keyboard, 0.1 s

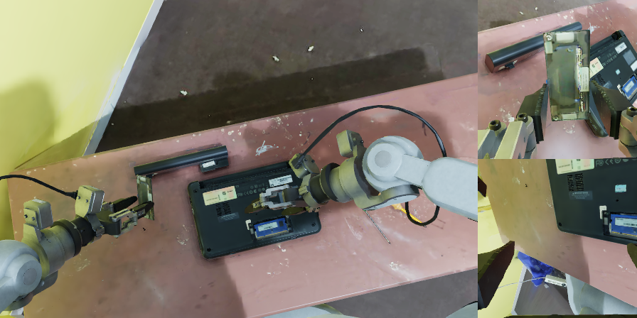R 49 1095 158, -65 73 -19, 74 67 5, 100. L -191 1097 179, 58 68 45, 81 -50 -30, 39. Camera 1238, 0 97 24, 100 0 0

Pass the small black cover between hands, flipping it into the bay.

R> a5 r9 w2 k2 e1 j5 L> d16 r8 s1 i5 e4 l3 x11
